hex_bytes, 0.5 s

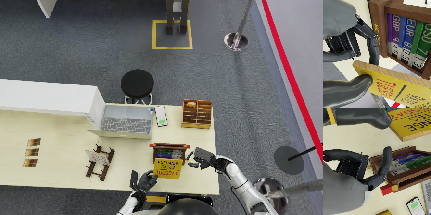R 142 1124 282, -88 39 -28, -3 53 85, 32, tips 69 91 120, 67 123 144, 46 91 76, 21 106 83, 1 113 79. L -33 1203 225, 92 -29 26, 4 -59 -81, 6, tips 58 -116 86, 55 -127 120, 32 -104 59, 13 -114 66, -8 -116 61. Camera 1385, 0 88 47, 100 0 0

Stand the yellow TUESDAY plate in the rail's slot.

81780381A82B83E834A4980080080080080080080080080080080080080080080080980385E7D9803858FFF800800800800800800800800800800800800800800800
